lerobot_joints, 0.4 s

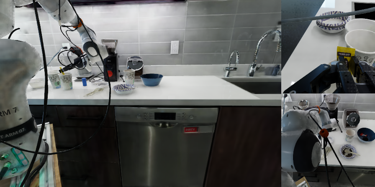R joints 68 29 -27 -109 70 86 40, 530 -209 135, 41 83 -38, 89 -45 -1, 14. Camera -554 -136 301, 78 -52 -34, -56 -83 -2
{"j1.pos": 67.9, "j2.pos": 28.7, "j3.pos": -26.7, "j4.pos": -109.5, "j5.pos": 69.7, "j6.pos": 85.6, "j7.pos": 39.8, "grip.pos": 16}

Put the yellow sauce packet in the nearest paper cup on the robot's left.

{"j1.pos": 67.2, "j2.pos": 30.4, "j3.pos": -26.3, "j4.pos": -108.7, "j5.pos": 70.8, "j6.pos": 85.2, "j7.pos": 38.7, "grip.pos": 4}
